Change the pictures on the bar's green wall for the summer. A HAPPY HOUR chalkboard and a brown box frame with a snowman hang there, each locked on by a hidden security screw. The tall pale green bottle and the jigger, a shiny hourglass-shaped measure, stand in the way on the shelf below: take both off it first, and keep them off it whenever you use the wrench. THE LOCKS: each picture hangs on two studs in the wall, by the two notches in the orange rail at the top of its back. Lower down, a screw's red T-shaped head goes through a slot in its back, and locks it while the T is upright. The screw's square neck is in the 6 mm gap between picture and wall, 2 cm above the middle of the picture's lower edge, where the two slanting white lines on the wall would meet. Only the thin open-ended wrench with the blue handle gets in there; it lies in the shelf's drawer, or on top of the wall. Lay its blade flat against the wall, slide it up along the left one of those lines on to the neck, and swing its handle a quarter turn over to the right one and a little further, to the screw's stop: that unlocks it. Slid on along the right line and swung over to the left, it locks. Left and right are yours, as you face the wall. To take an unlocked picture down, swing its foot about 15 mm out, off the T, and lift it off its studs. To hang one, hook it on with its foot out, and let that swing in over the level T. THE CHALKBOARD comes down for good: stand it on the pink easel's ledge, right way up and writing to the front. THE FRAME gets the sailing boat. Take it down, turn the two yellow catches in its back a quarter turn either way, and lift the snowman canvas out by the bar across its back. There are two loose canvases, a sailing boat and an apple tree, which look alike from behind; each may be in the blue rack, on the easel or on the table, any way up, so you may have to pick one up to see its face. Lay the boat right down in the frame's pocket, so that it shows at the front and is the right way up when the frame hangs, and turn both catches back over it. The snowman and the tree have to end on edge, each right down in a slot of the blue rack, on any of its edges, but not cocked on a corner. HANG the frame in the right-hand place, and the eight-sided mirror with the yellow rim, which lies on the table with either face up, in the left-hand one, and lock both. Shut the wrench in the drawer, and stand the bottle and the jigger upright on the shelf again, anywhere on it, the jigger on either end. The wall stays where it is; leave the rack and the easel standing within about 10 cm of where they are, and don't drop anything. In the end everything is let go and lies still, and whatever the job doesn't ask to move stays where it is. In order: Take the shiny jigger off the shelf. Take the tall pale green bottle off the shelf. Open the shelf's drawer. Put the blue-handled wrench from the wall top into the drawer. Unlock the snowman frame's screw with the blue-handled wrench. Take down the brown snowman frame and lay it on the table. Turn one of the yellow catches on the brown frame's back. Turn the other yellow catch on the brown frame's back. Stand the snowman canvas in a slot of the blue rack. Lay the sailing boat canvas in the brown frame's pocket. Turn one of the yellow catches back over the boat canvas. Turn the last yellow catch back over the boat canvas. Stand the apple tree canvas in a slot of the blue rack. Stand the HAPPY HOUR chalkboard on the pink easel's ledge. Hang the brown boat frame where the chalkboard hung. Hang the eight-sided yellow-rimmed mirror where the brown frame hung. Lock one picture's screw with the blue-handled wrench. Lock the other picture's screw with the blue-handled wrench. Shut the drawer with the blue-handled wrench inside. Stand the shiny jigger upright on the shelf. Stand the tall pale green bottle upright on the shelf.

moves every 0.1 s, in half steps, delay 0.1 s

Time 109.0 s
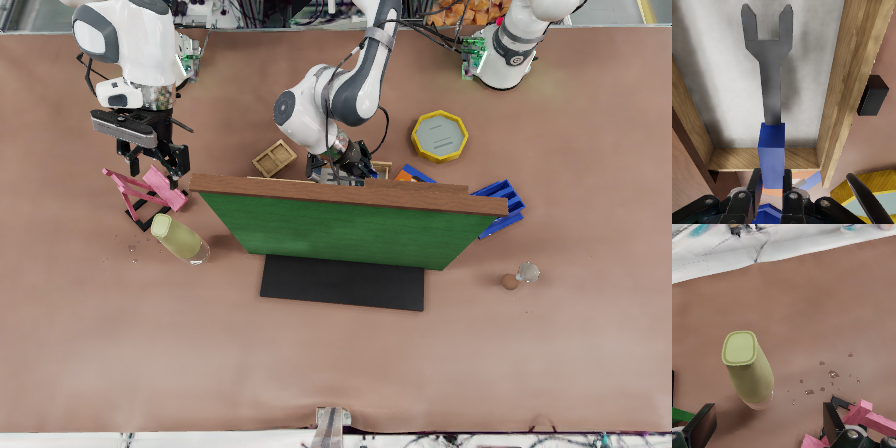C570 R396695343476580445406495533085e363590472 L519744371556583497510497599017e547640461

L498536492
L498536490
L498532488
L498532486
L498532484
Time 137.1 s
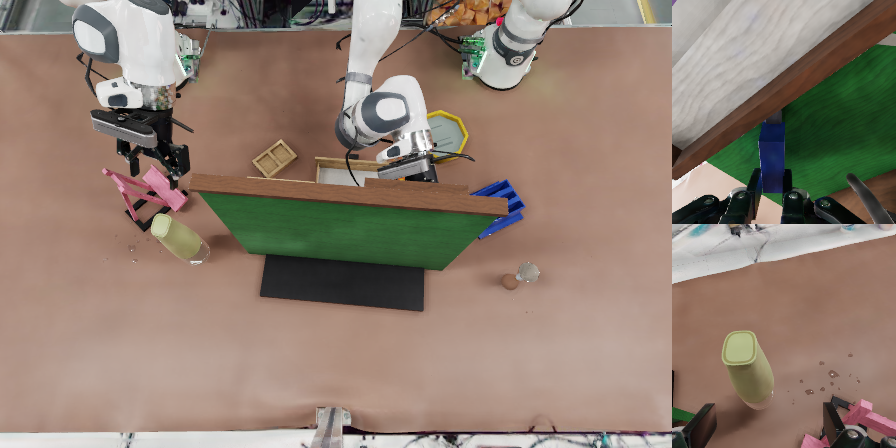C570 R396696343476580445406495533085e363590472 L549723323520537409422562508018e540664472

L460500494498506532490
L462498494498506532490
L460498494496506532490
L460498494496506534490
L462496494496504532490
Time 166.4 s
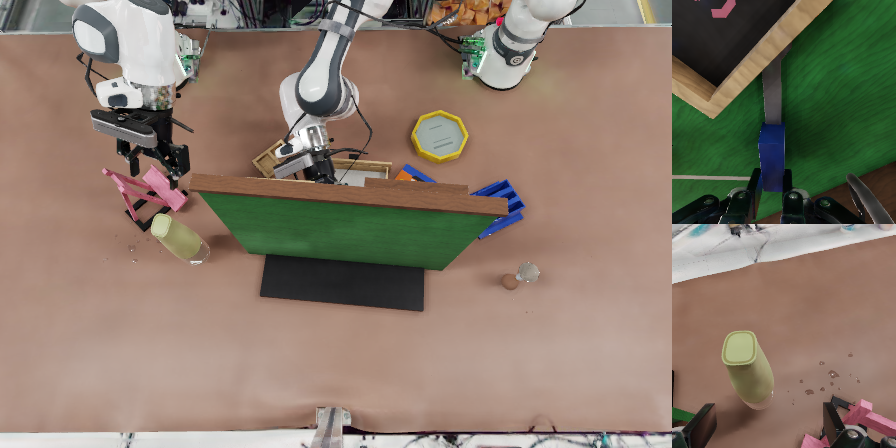C570 R396695343476580445406495533085e363590472 L493724328526535410429570506017e544645466

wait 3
L500498502
L498498502
L498496500
L496494500
L494494500
L494492500
L494494500
L494494500502500500490
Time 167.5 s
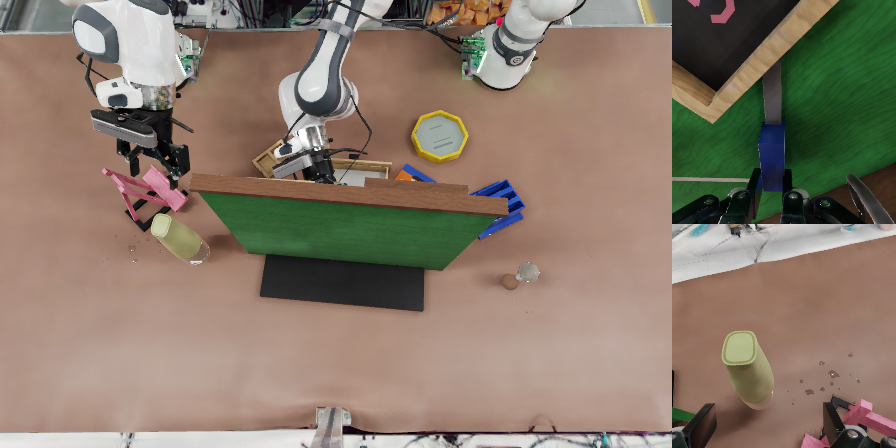C570 R396695343476580445406495533085e363590472 L492724328526535410429570506017e545645466

L494494500
L494494500
L494496498502498500490
L496496498
L494498498
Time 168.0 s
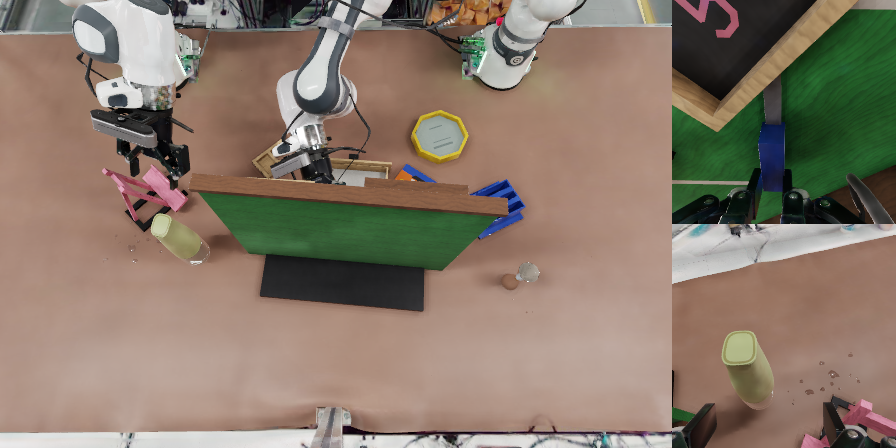C570 R396695343476580445406495533085e363590472 L492722328527535410430571507017e545644465

L494498498
L494498498
L492496498
L492494498502498502490
L492494500
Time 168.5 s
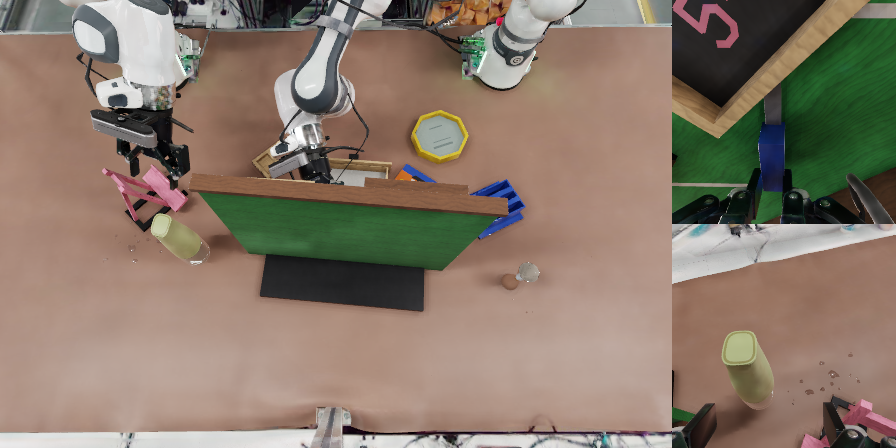C570 R396695343476580445406495533085e363590472 L491721328527535410430571507017e545644465

L492496500
L492496500
L492496500
L492496500
L492496500
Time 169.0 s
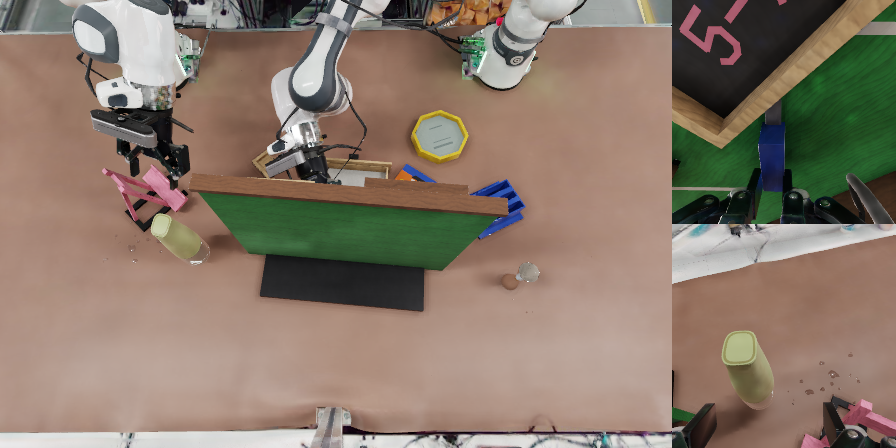C570 R396695343476580445406495533085e363590472 L489720328527535410430571507017e545643464

L490494498
L490494498
L490494498
L490494498
L490494496
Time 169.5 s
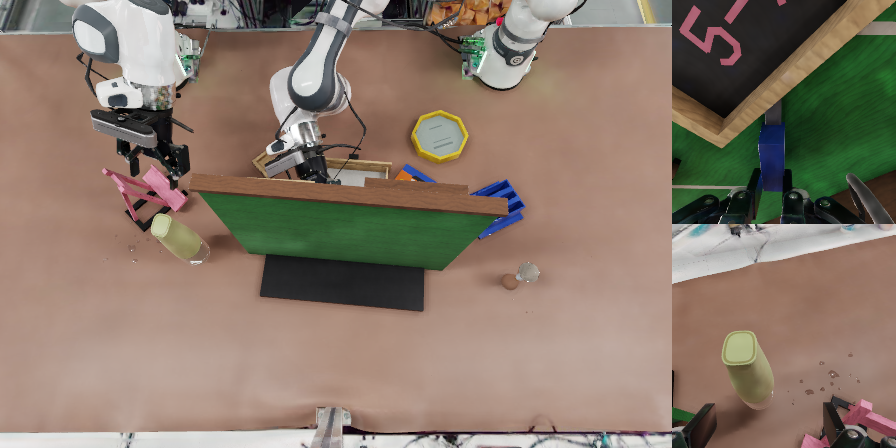C570 R396695343476580445406495533085e363590472 L489720328528536411430571507017e545643464

L490494496
L492494496
L492492496
L500500500500500500490
hold
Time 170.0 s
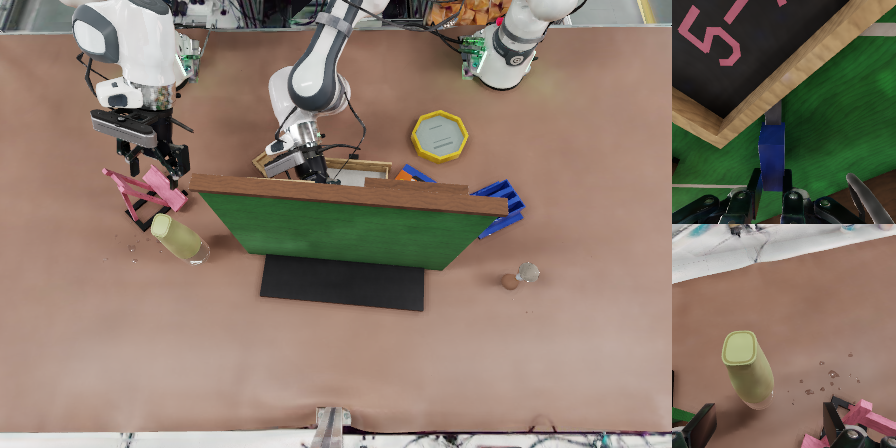C570 R396695343476580445406495533085e363590472 L489720328528537412429570507017e545643464

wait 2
L496496500502500502490
L490494498
L488492498504498502490
L482496498502498508490
L478498498502500514490
L476500498500502518490
L472502500500502522490
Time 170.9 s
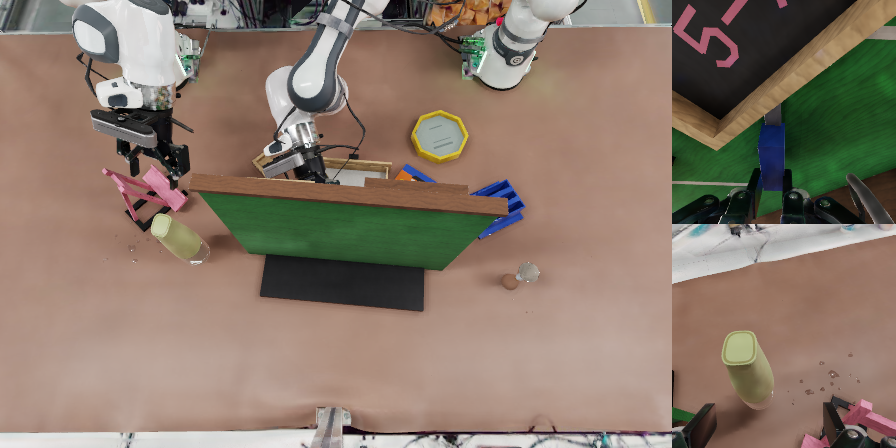C570 R396695343476580445406495533085e363590472 L488721328529540413427568507017e545643462

L470504500500504526490
L470504500500504526490
L470504500500504526490
L470502502500504526490
L470502502500504526490
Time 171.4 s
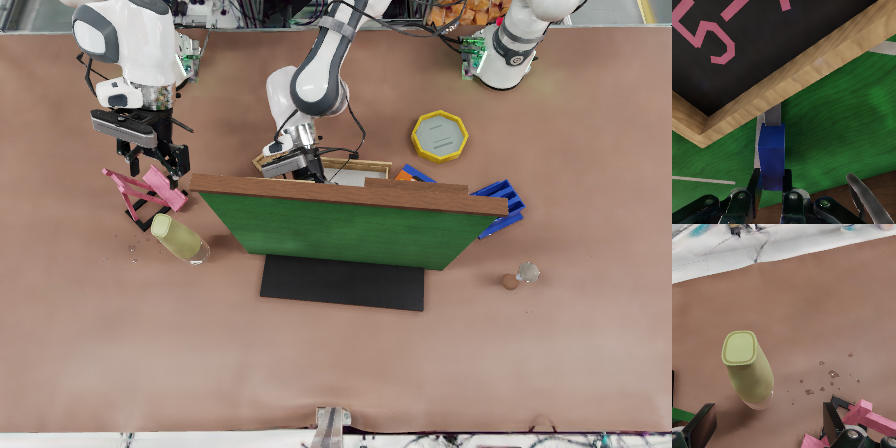C570 R396695343476580445406495533085e363590472 L486723328525544414419559507017e545643461

L470500502500504526490
L470500504500506528490
L472498504500506526490
L472498504500504526490
L472496504500504526490
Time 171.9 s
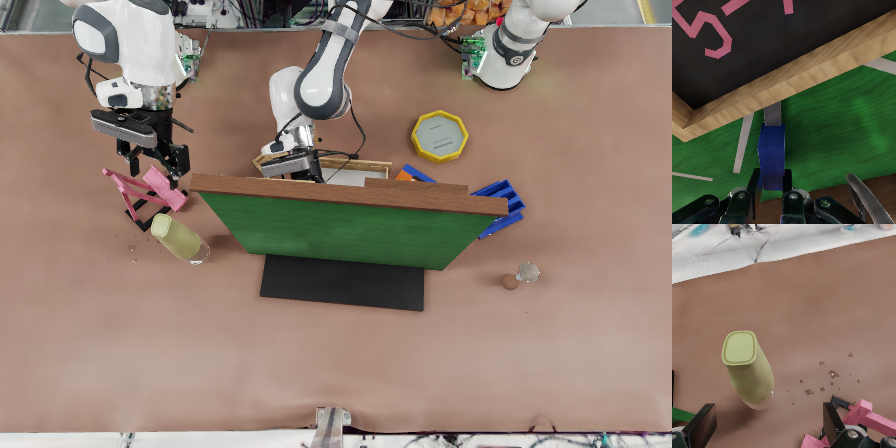C570 R396695343476580445406495533085e363590472 L482726328518548414412547507017e545643461

L472496504500504526490
L472494504500504526490
L474494504500504526490
L474492504500504524490
L476492504500504524490
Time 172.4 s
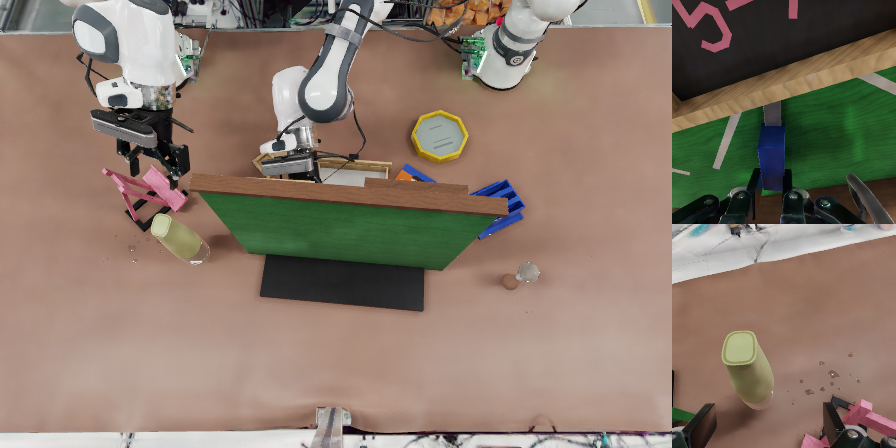C570 R396695343476580445406495533085e363590472 L478727329512551415406534508017e546643460

L476492504500504524490
L476490504498504524490
L476490504498504524490
L476490504498504524490
L478488504498504524490
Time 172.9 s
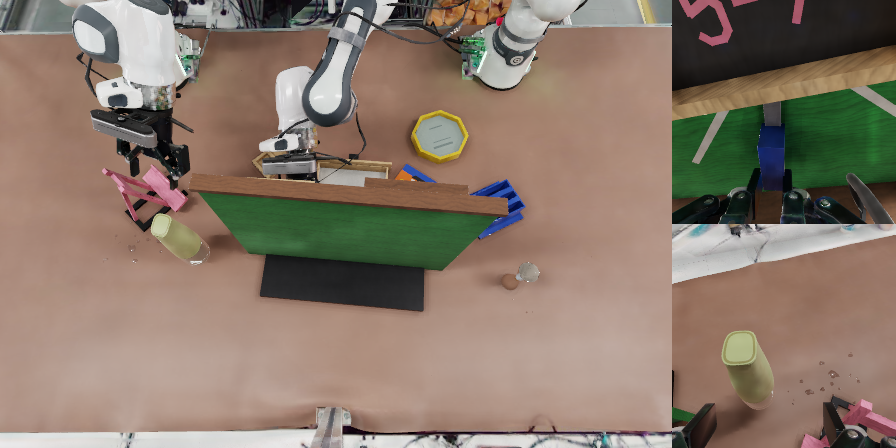C570 R396695343476580445406495533085e363590472 L475729329504554416403521508017e546643460

L478488504498504524490
L478488504498502524490
L480488502498502522490
L480486502496502522490
L480486500496502524490
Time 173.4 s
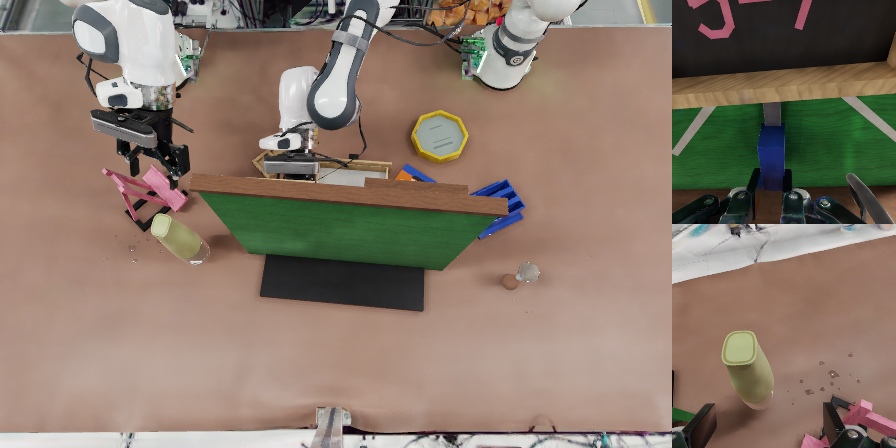C570 R396695343476580445406495533085e363590472 L471729330497556417401508509017e546643459

L480486500496502522490
L480486498494502522490
L482486498494502522490
L482486496494502522490
L482486496494500522490
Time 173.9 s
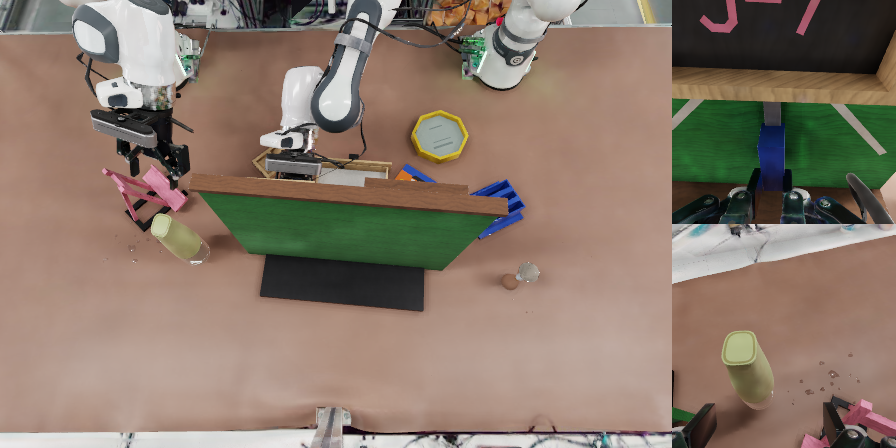C570 R396695343476580445406495533085e363590472 L466729331488556418401493509018e546643459

L482486496494500522490
L484486496494500522490
L484486496494500522490
L484486496492500522490
L486486496492500520490
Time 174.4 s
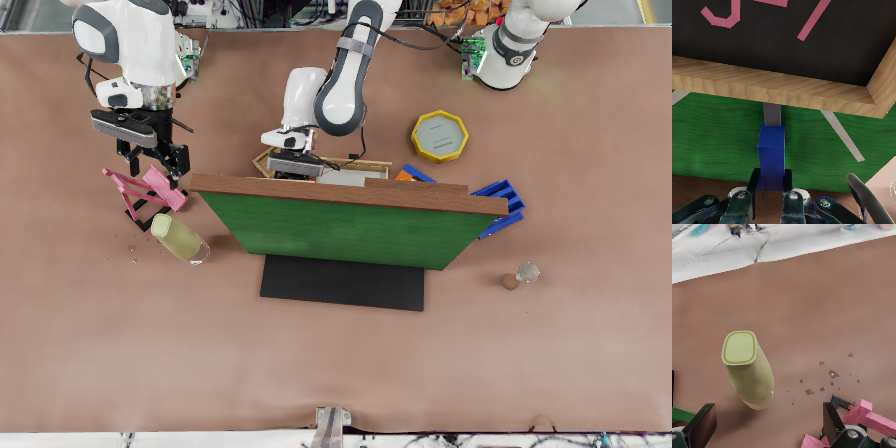C570 R396695343476580445406495533085e363590472 L463728331482556419402480508018e545645459

L486486496492500520490
L486486496492500520490
L488486496494500520490
L488486496494500522490
L488486496494500522490
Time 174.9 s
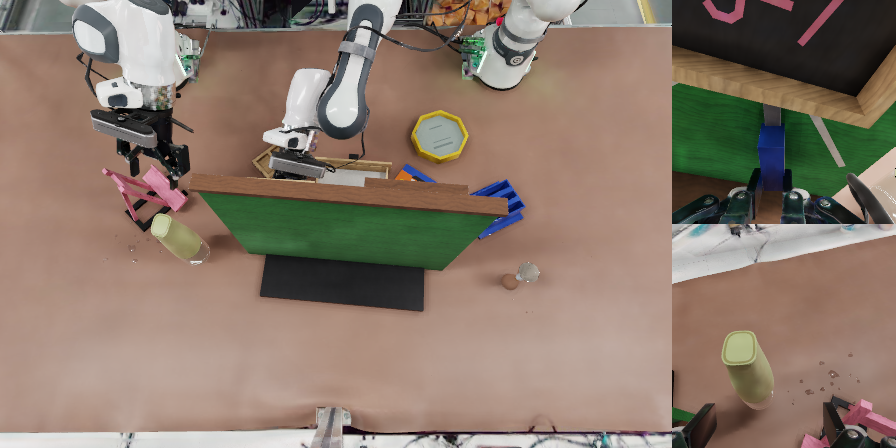C570 R396695343476580445406495533085e363590472 L459727332474554420406466508018e544647459

L488486496492500520490
L490486496492498520490
L490486496492498520490
L490486496494498520490
L490486496494498520490
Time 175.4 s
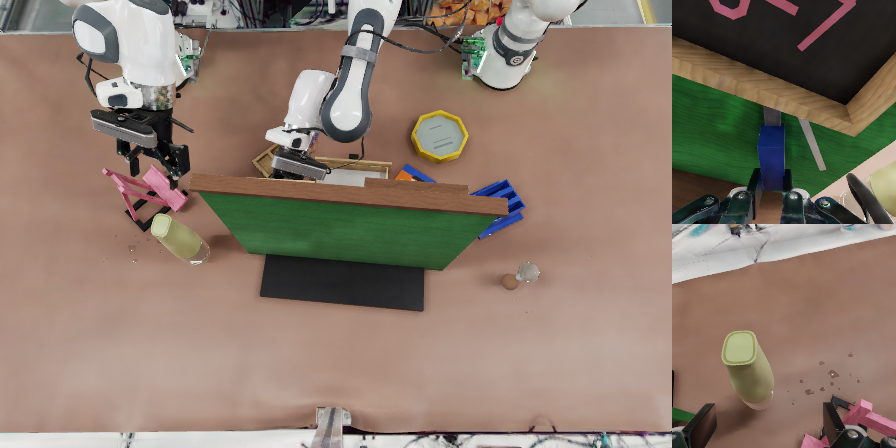C570 R396695343476580445406495533085e363590472 L455726332468551420411456508017e543650460

L490486496494498522490
L490486496494498520490
L490486496494498522490
L490486496494498522490
L492486496494498520490
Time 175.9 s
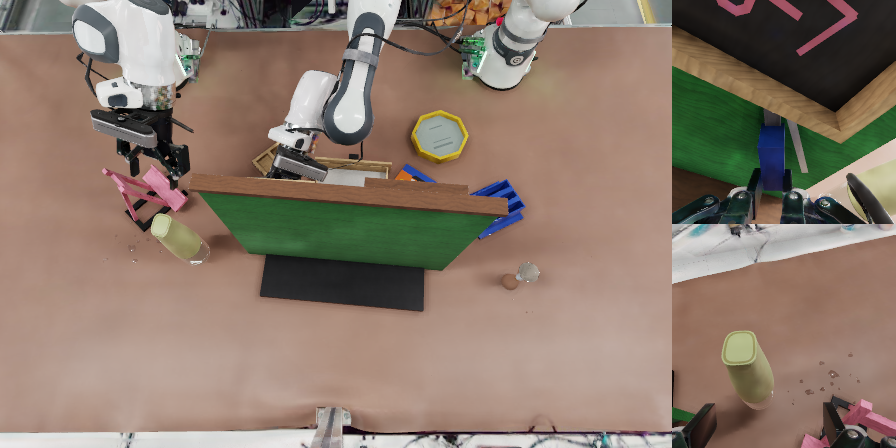C570 R396695343476580445406495533085e363590472 L452724332461547421418443506017e543653460

L492486496492498520490
L492486496494498520490
L492486496494498520490
L492486498494500520490
L492486498494500522490
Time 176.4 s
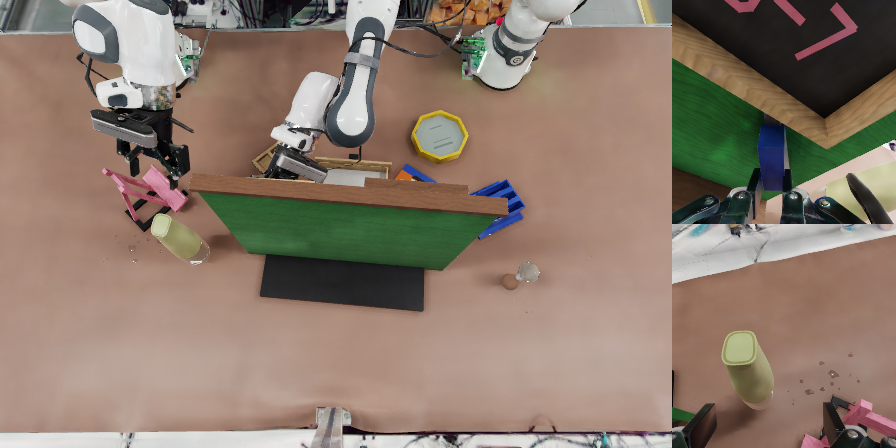C570 R396695343476580445406495533085e363590472 L449721332456543421426433505017e542656460

L494488498494500520490
L494488498494500518490
L494488498494498520490
L498490500494498516490
L498490500494498516490
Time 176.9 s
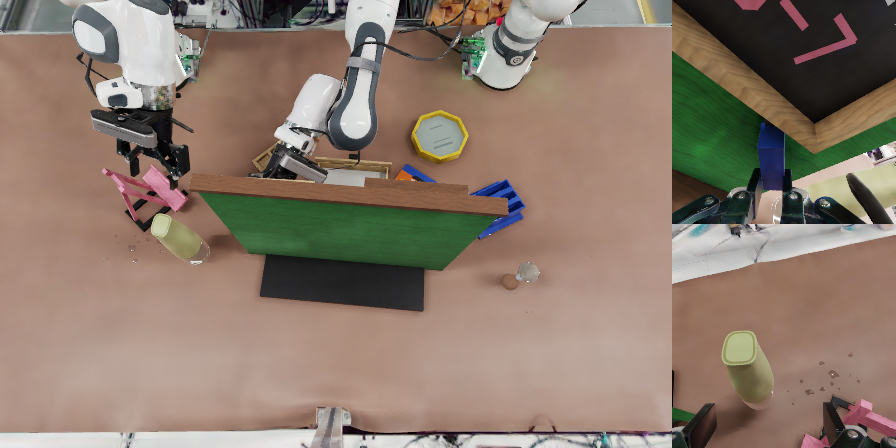C570 R396695343476580445406495533085e363590472 L446719332452539421434425504017e541659460

L496488502494500518490
L498490502494500514490
L498490502494500516490
L498488502494500518490
L498488502494500516490
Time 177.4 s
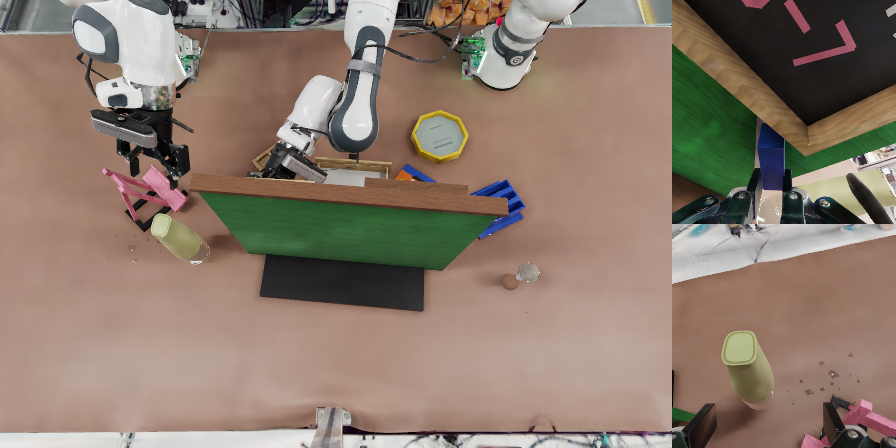C570 R396695343476580445406495533085e363590472 L445717332449535421440420503017e541662461

L496486504496500520490
L494482504496500524490
L494482504498500522490
L496484504496500518490
L498484506496500516490
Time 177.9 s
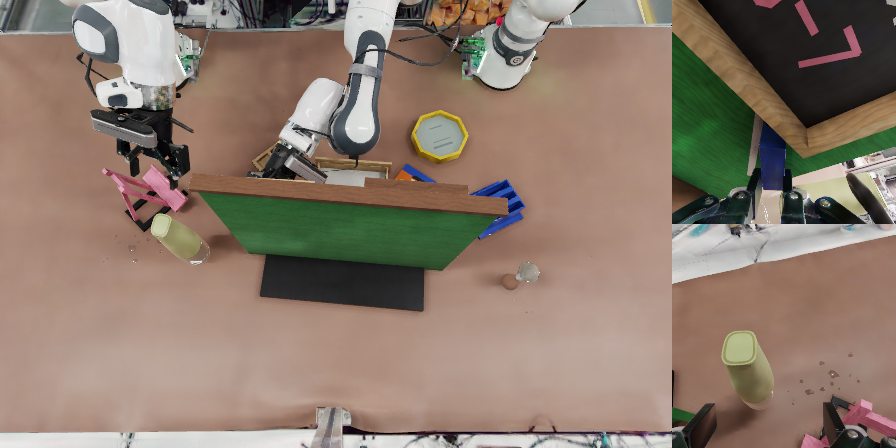C570 R396695343476580445406495533085e363590472 L444716332447531421445416504018e540665461

L498484506498500514490
L498484506498500512490e498518510
L498484506498500512490
L498486506498500512490
L498486506498500510490
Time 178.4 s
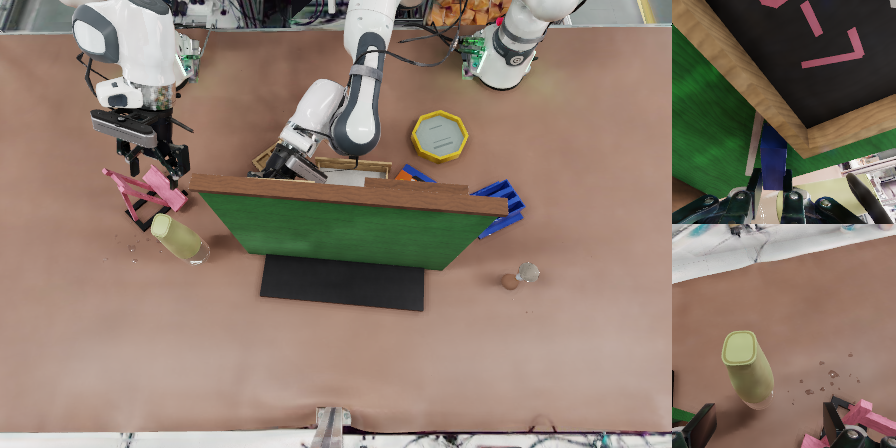C570 R396695343476580445406495533085e363590472 L444716332447529420448415504018e540667461

L500488506498500506490
L500488506
L500488504
L500490504
L500490504
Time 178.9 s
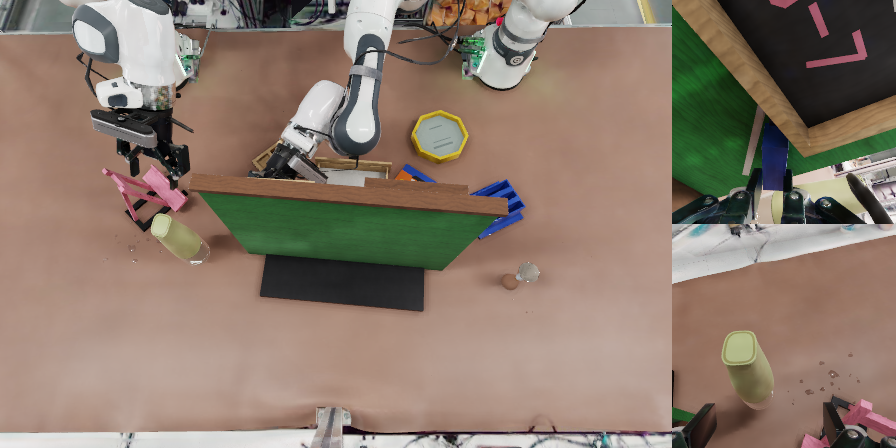C570 R396695343476580445406495533085e363590472 L444716332446527420450413505018e540669462

L504498504500500492490
L508506504498500482490
L512512502498500474490
L516518502498500468490
L516520500498500466490
L518524500500500466490
L520528500500500464490
L522530500500500464490
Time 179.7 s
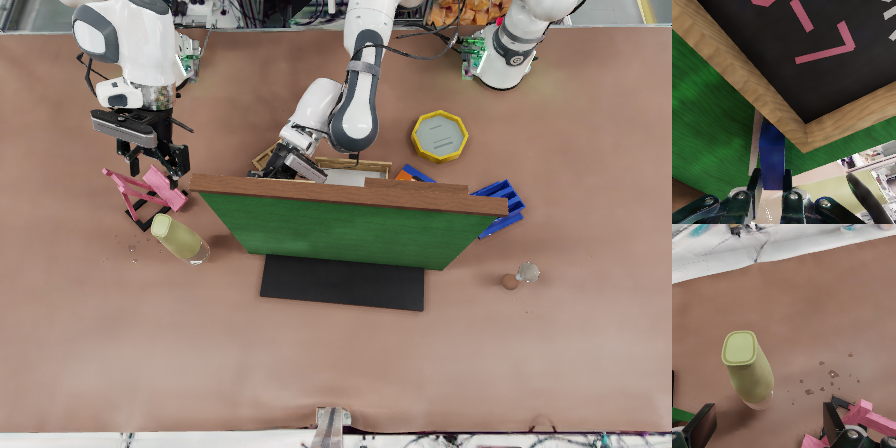C570 R396695343476580445406495533085e363590472 L445717332449530420442419507017e540667463

L520528500500500468490
L518526500502500472490
L518524500502500476490
L516524500502500478490
L516522498502500478490
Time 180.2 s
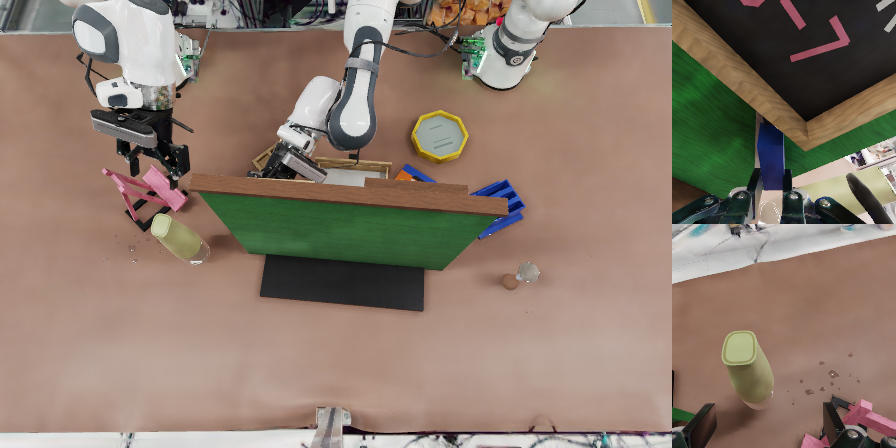C570 R396695343476580445406495533085e363590472 L445718332450532420438422507018e540665463

L516522498502500478490
L514520500502500480490
L510516498502500486490
L506512498500500492490
L504510496
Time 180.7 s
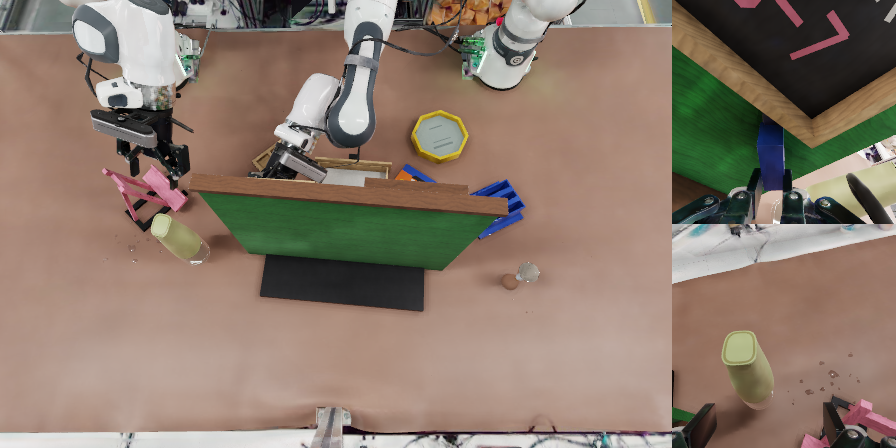C570 R396695343476580445406495533085e363590472 L447719332453537420432427506018e541662463

L502508496
L500508496
L500506496
L500506496
L498510496
L494512496
L492516498
L488518498
L486522498
L482524498
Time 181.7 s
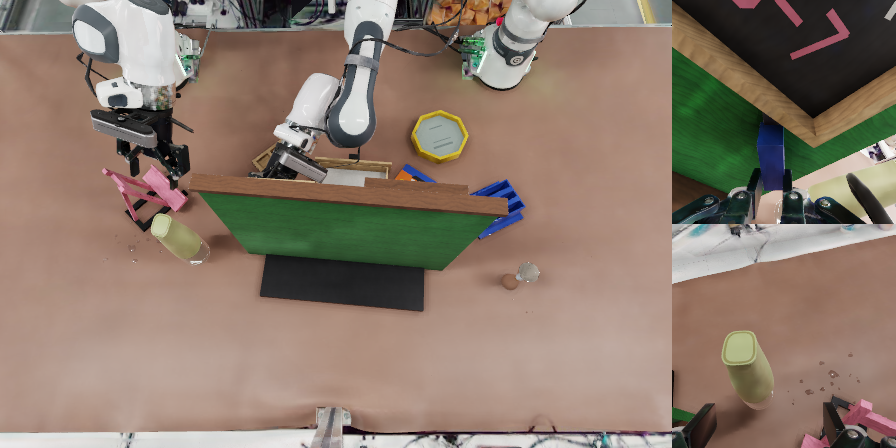C570 R396695343476580445406495533085e363590472 L447720332454537420431428506018e541661463

L480528500
L478528500
L474530500
L472532500
L474528498
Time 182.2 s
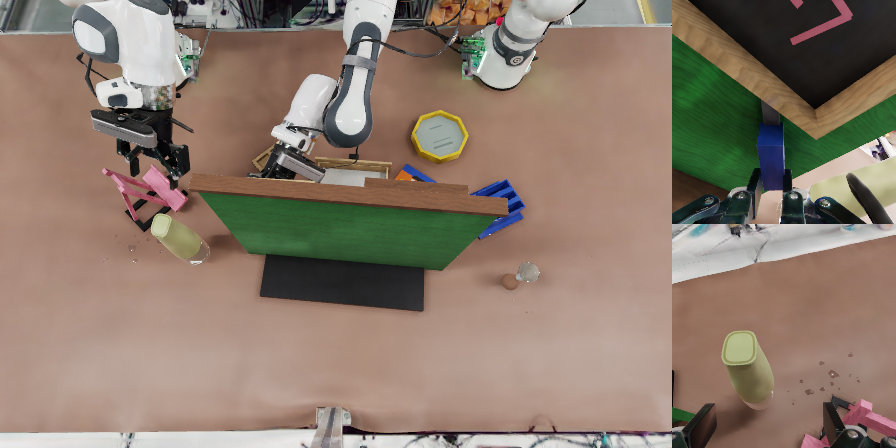C570 R396695343476580445406495533085e363590472 L446721333455538419430429506018e541662463

L474528500
L472528500
L476530498502500506490
L476532498502500506490
L476534498502498506490
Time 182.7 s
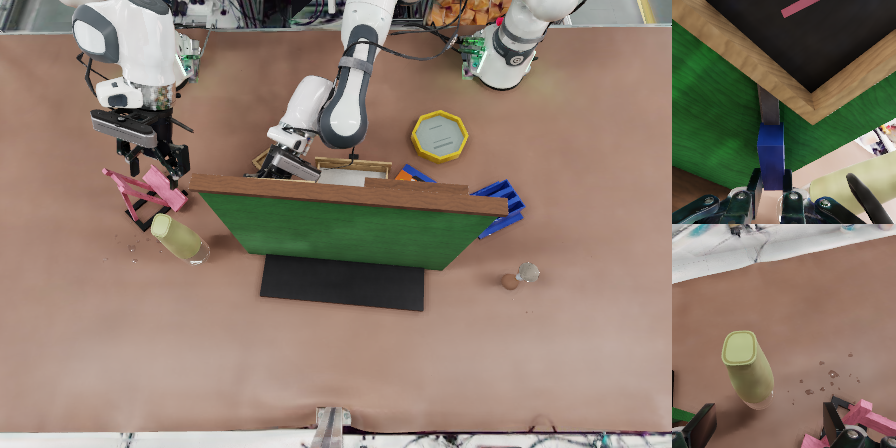C570 R396695343476580445406495533085e363590472 L443723333454538420429430508018e540664462

L476536498502498506490
L474538500502498508490
L474538502502498508490
L474538500502498508490
L476536500502498508490
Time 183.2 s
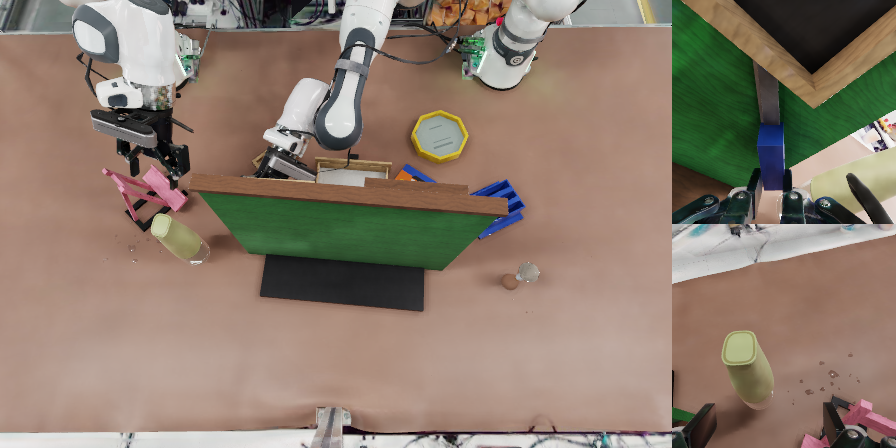C570 R396695343476580445406495533085e363590472 L441725333454538420429430507018e540667460

L474536500502498508490
L476534500502498508490
L476536500502498508490
L476538500502498508490
L476538500502498508490
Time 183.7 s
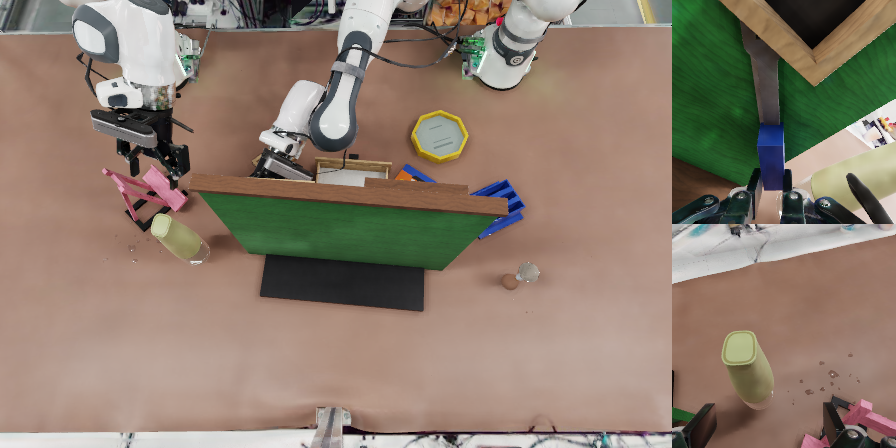C570 R396695343476580445406495533085e363590472 L439727333454538420429430507018e540669459

L480534500502498508490
L484530500502498508490
L488526500502498508490
L490524500502498508490
L492524500502498508490
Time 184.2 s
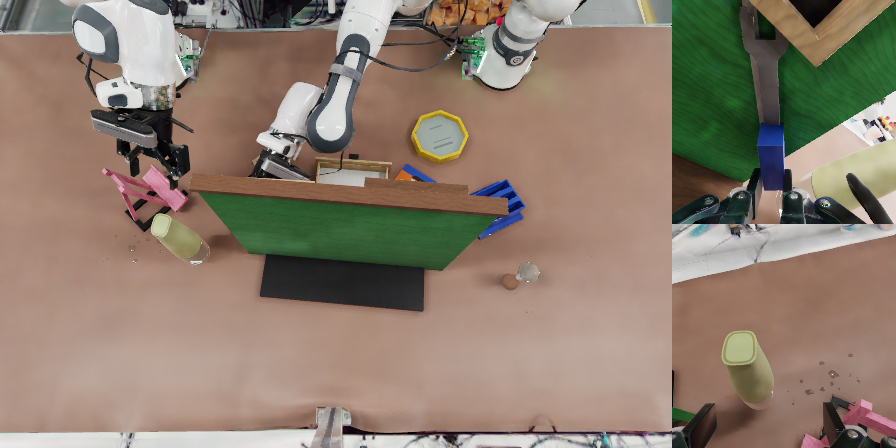C570 R396695343476580445406495533085e363590472 L437729333454538420429430507018e540671458

L492524500500500506490
L494518498
L496506498
L498498498
L500490498
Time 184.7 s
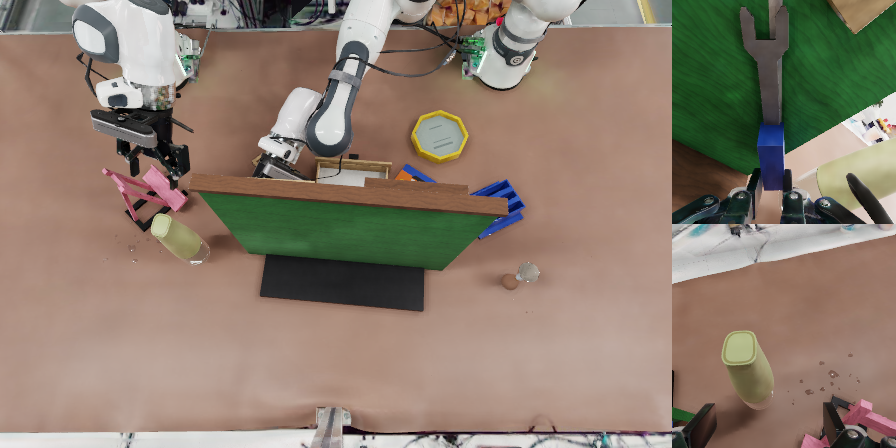C570 R396695343476580445406495533085e363590472 L436733333454537420431428507018e541675458

L500490500
L502492500
L502496500
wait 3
L504498502
L504498502
L504498502
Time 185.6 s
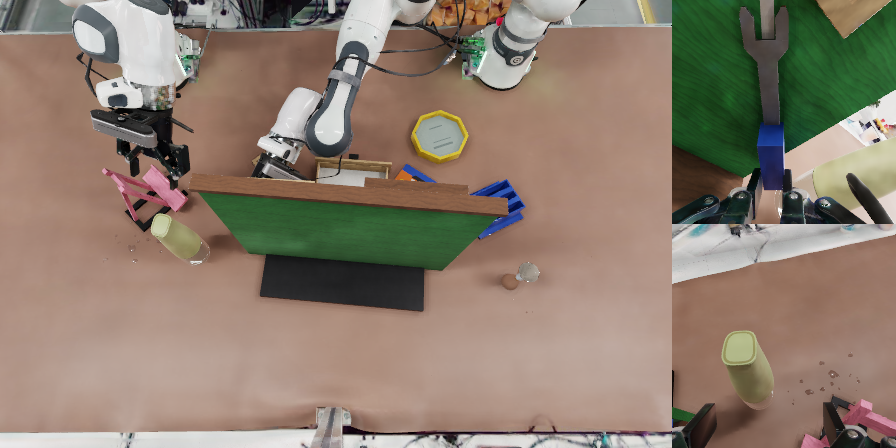C570 R396695343476580445406495533085e363590472 L436732333453536420431428508017e541675457

L504500502
L504500502
L504500502
L504500502
L504502502
L504502502
L502504502
L502502502
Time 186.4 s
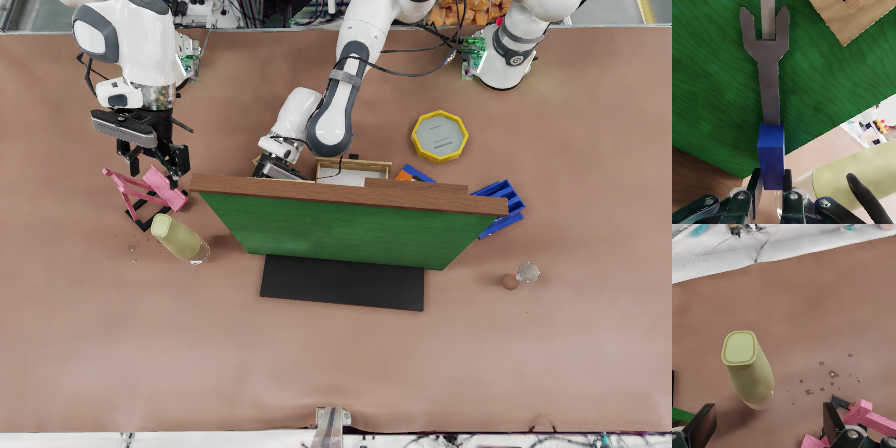C570 R396695343476580445406495533085e363590472 L436731333453537420432427507017e541675457

L500502504
hold
hold
hold
hold
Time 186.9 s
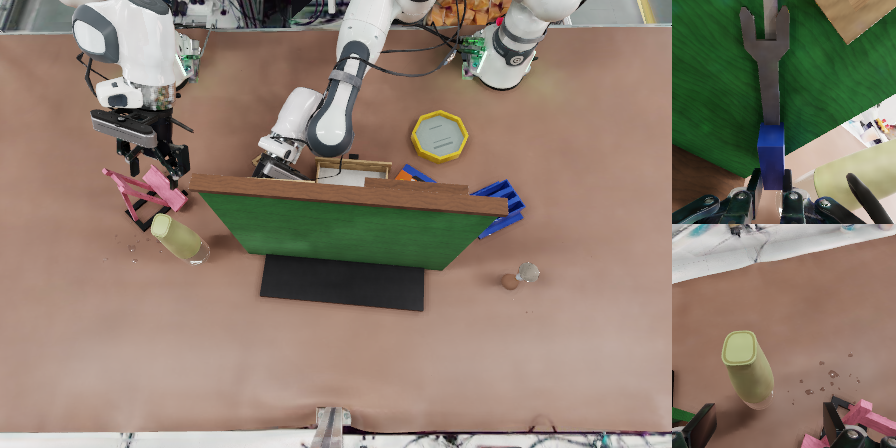C570 R396695343476580445406495533085e363590472 L436732333453537420431428507017e540675458

L498502516
L496506530
L496510546498498498490
L496510556
L500508566
L506504572500494502490
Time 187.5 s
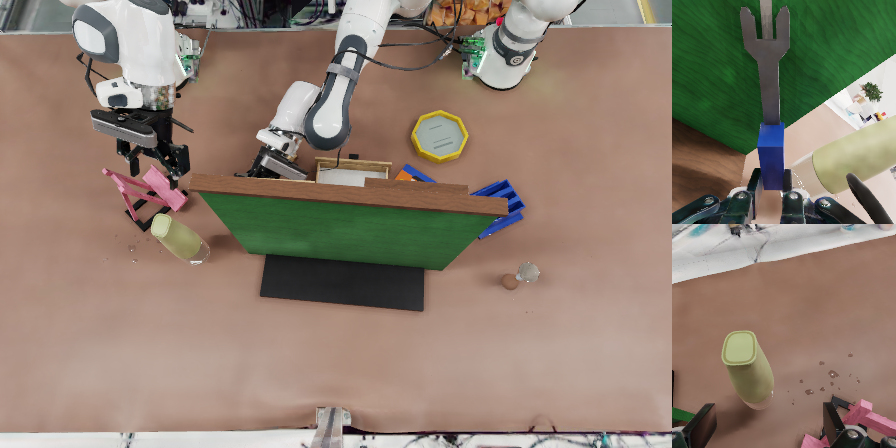C570 R396695343476580445406495533085e363590472 L434734340452538421430429508017e540674463

L526486560512488506490
L544470550524482510490
L564454538540474516490
L576444534552470518490
L588436533562470518490
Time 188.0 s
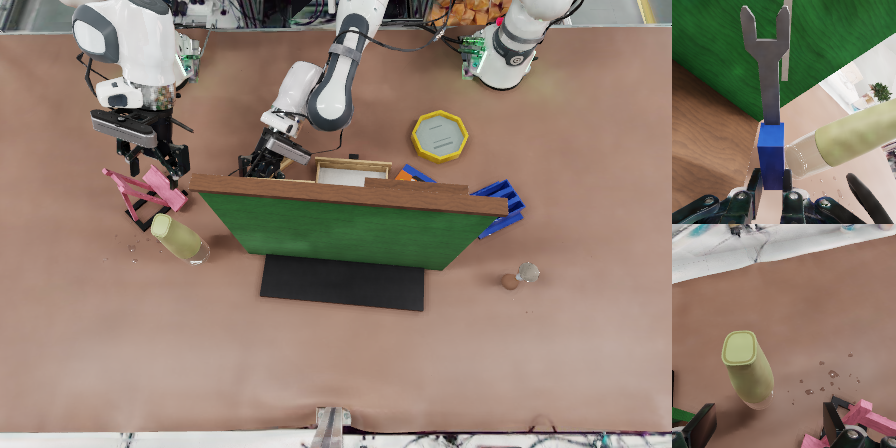C570 R396695343476580445406495533085e363590472 L438733352455544422433426497017e541664472

L594432535570470516490
L604432537580468520490
L612428537588466523490
L618436535592464527490
L624446531594462529490
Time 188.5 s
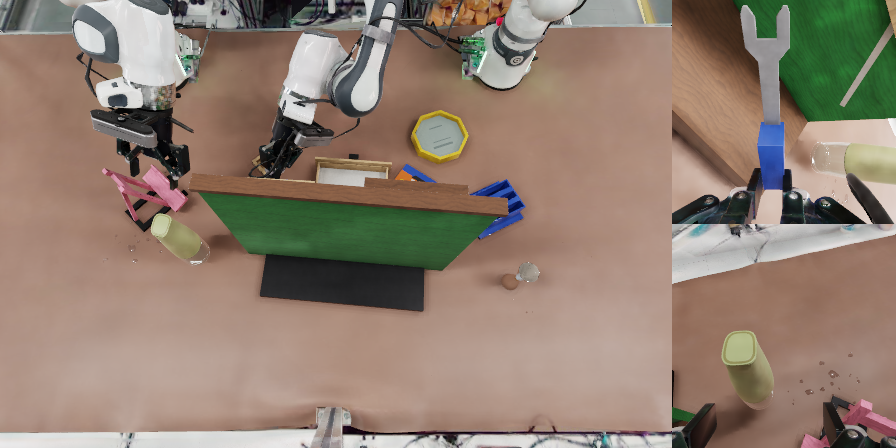C570 R396695343476580445406495533085e363590472 L454726362463572441446432450017e554629463

L624466523590462527490
L622488513584460527490
L614512503576460524490
L606532497572460522490
L598544493570460520490
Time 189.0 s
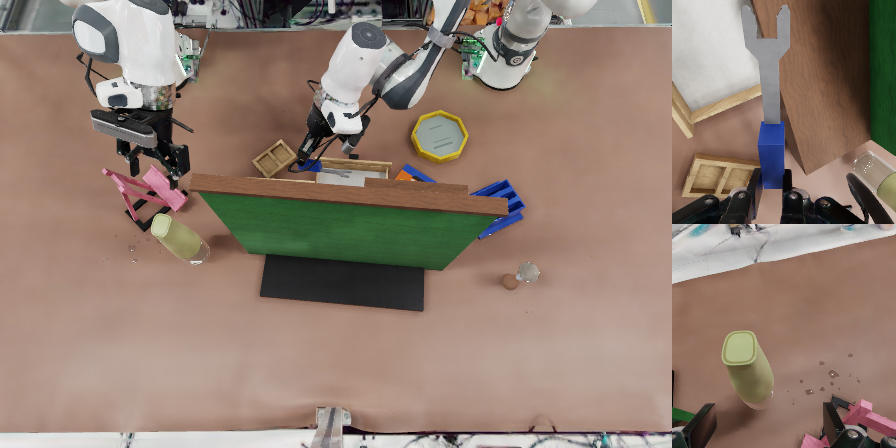C570 R396695343476580445406495533085e363590472 L474723373458588480467464412017e580606443

L592546491568460520490
L572552482554466516490e526508452
L552556474542472512490e510518454
L528560468526478510490
L508566462516480508490
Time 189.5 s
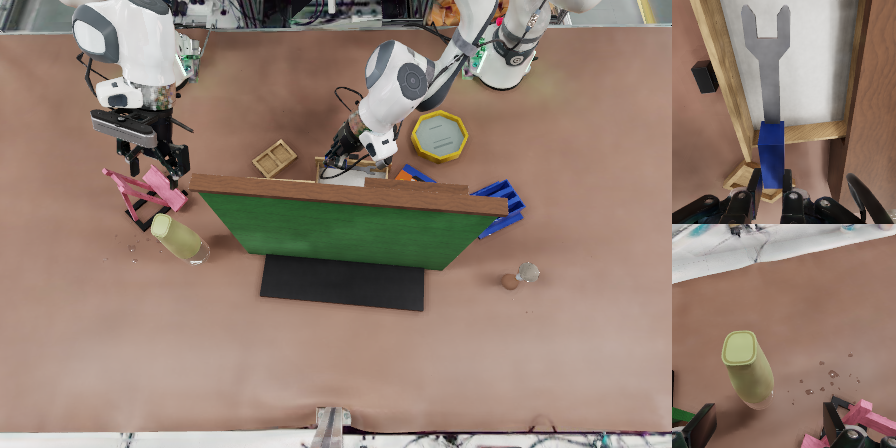C570 R396695343476580445406495533085e363590472 L489734379452588505481495402017e587605435

L500554454510482506490
L496538446508482504490
L494520440506482506490
L492508436506480506490
L492504434504480508490
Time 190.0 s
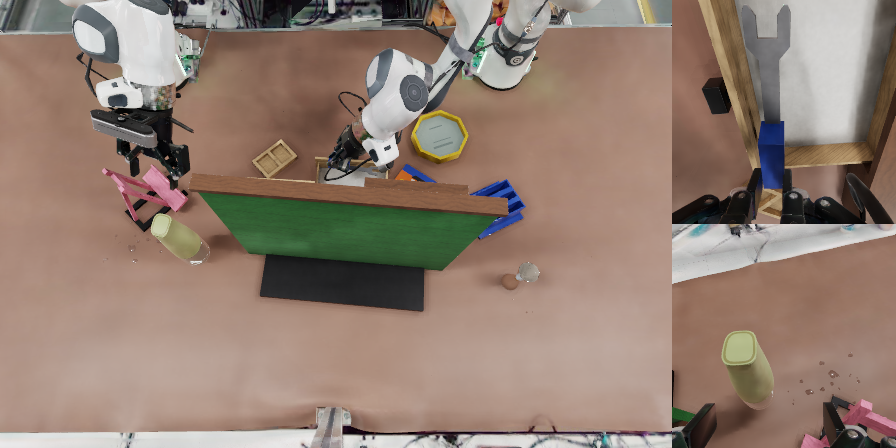C570 R396695343476580445406495533085e363590472 L490741382453588507481498402017e586608433

L492504436504480508490
L492506442504484506490
L490504458502490504490
L486500476
L488496492
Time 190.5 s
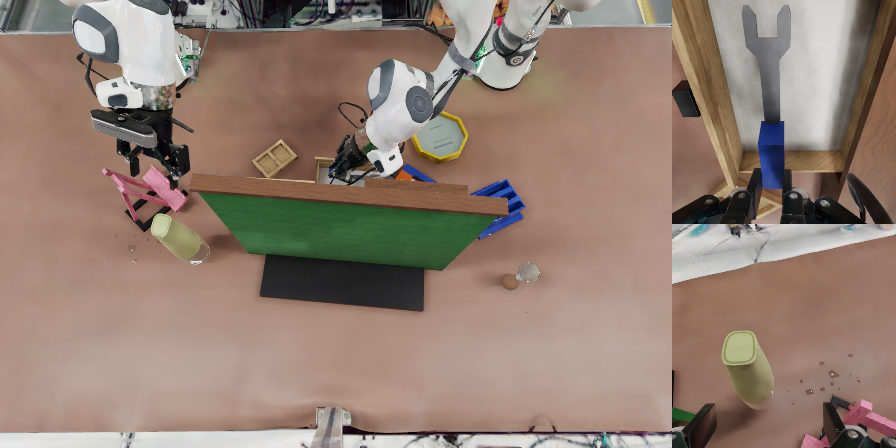C570 R396695343476580445406495533085e363590472 L490742374450587505489499401017e585609430

L492494502
L500494506
L504494506
L506496506
L506496506
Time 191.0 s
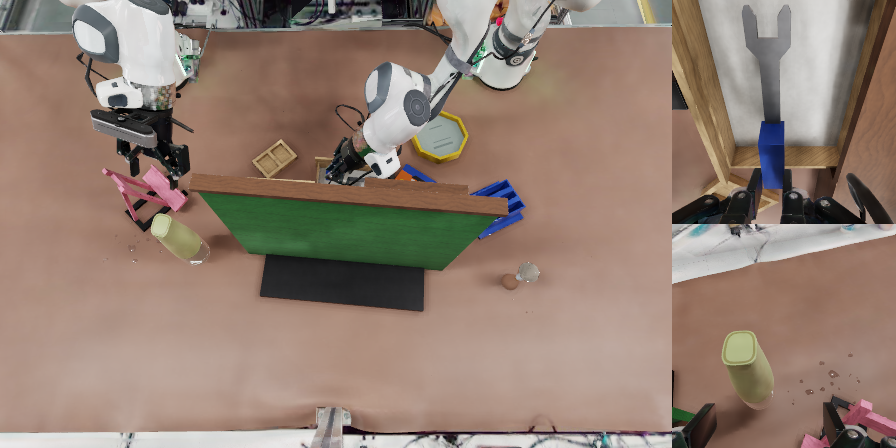C570 R396695343476580445406495533085e363590472 L488742373449586505489499401017e585610429

L506496506
L506496506
L506496506
L506496506
L506496504
L506496504
L506496502
L506496500
L504498498
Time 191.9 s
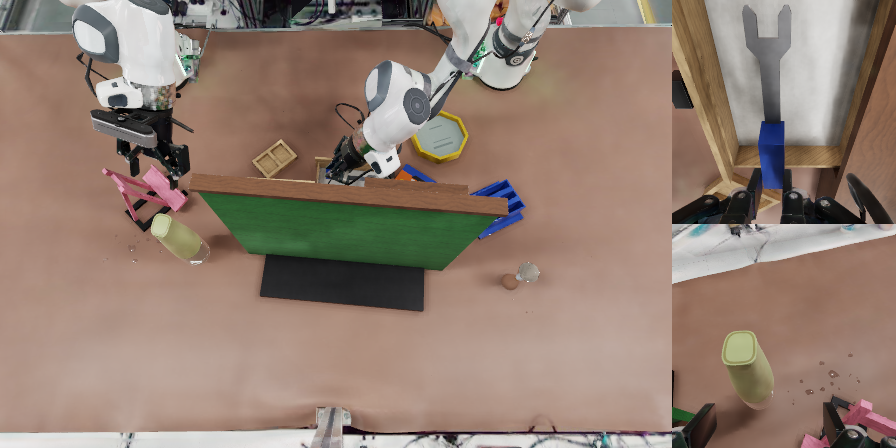C570 R396695343476580445406495533085e363590472 L488741374450586505490499401017e585610429

hold
hold
hold
hold
hold
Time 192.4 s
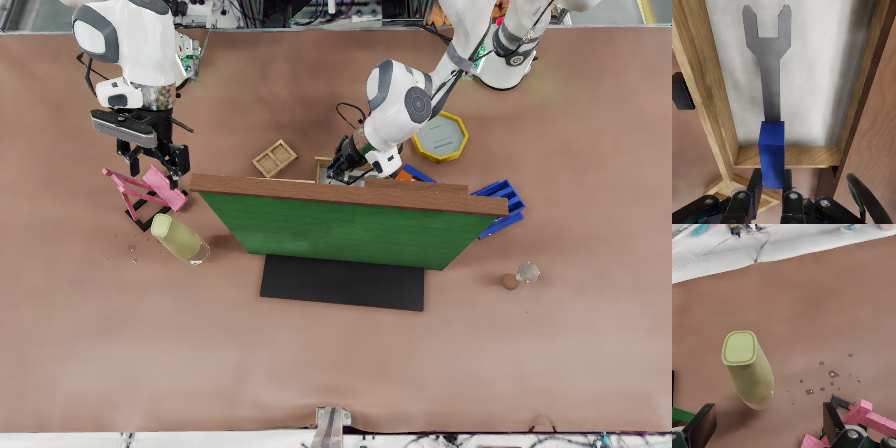C570 R396695343476580445406495533085e363590472 L489741373450586504490499401017e585610430

L500510500
L500518500
L500526500
L498532500
L496538498
L492542496
L490544496
